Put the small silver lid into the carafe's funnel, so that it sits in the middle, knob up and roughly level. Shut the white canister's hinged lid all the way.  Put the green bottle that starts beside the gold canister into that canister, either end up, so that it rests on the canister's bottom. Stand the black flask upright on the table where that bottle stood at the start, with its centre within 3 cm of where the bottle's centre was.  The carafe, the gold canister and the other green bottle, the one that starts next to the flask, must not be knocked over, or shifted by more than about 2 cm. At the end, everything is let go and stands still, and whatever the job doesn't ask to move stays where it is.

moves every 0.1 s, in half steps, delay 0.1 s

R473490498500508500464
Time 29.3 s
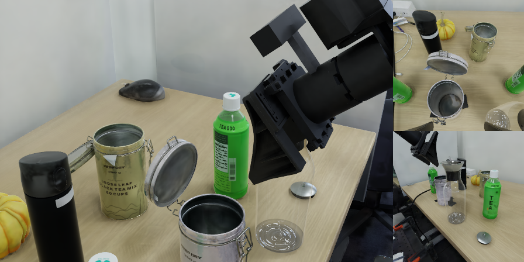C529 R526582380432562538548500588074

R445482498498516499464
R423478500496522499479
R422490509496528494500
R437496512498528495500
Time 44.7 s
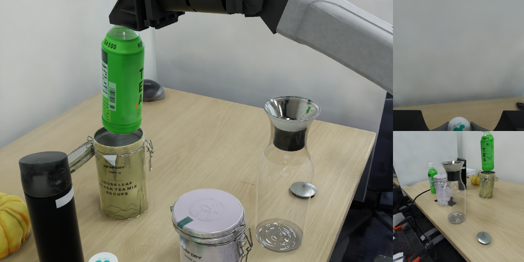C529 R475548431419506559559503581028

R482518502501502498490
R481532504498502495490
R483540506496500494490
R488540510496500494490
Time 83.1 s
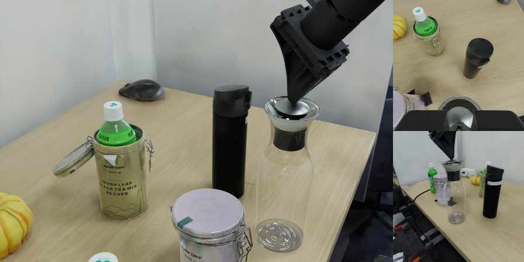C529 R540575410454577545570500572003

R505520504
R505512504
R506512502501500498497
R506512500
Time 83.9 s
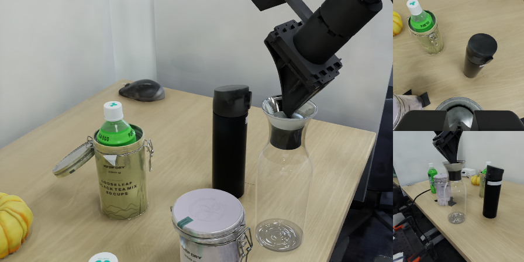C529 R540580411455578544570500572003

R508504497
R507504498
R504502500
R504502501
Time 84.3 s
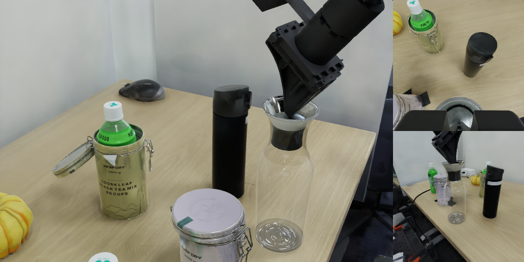C529 R540580411455578544570500572003

R504502501
hold
R502502501499500497517
R503502499499500497517
R502502501498500499515
hold
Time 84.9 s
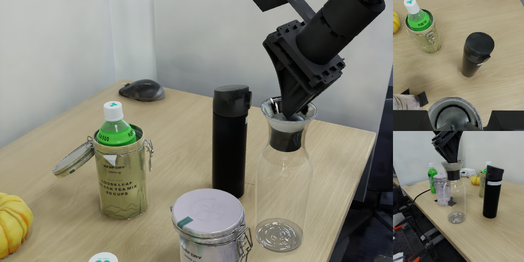C529 R541580411456578545570498571020

R495502496
R495502496
R495502496
R507478488502498505500
R518456477506498511500
R527434470511498517500
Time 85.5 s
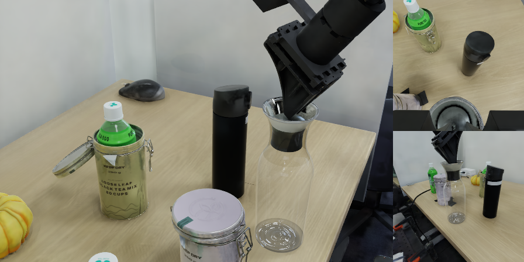C529 R542580410457579544570499571020

R533412465517498522500
R526420476520498521500
R517438485518498515500
R508460495514500509500
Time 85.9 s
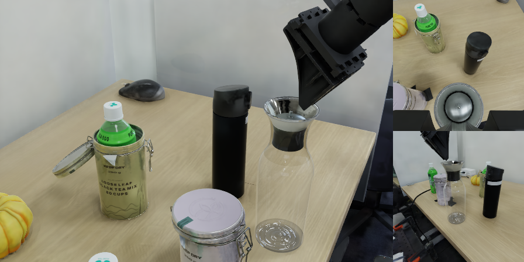C529 R545572405451574546569501572020

R504470501510500506500
R504472501510500506500
R504472501510500506500
R504472501509502505500
R504474501509502505500
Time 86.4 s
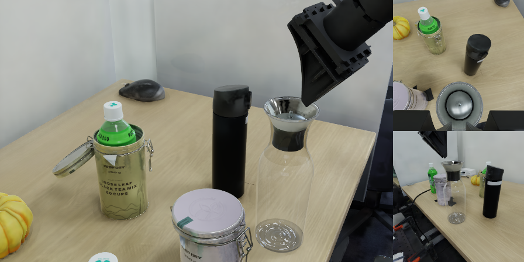C529 R545572405450573547569501572020

R503480503507502505500
R504488501
R503494503
hold
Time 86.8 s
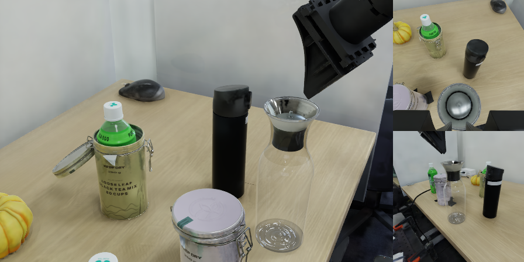C529 R546569405449571549569500572020

hold
R499504502
R499504502
R499504502
R497504501
R497504501
R497504501
R497504501
R497504501
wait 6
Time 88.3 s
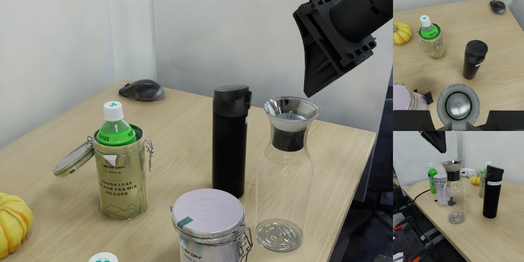C529 R546569406449571549569500572020

hold
hold
hold
hold
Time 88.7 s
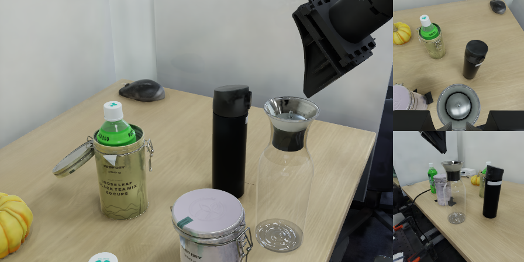C529 R546569406449571549569500572020

hold
hold
hold
hold
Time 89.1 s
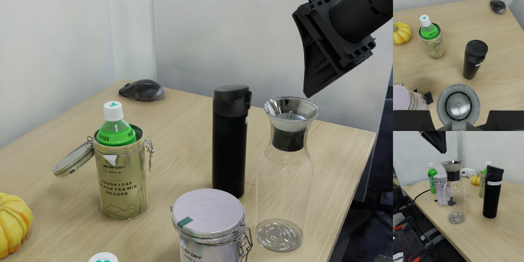C529 R546569406449571549569500572020

done
